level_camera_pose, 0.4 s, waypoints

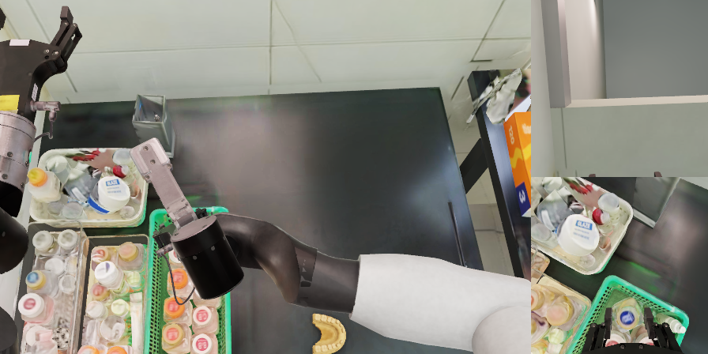R -140 802 314, -30 82 49, 86 1 51, 39. L -265 465 428, 0 -2 100, 100 0 0, 71. Camera 897, 0 90 44, 100 0 0
R465701328470582549586501551039 L434616357500498600600500500071

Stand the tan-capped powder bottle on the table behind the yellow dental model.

R465707329471582549586500551039 L434616357500497600600500500071
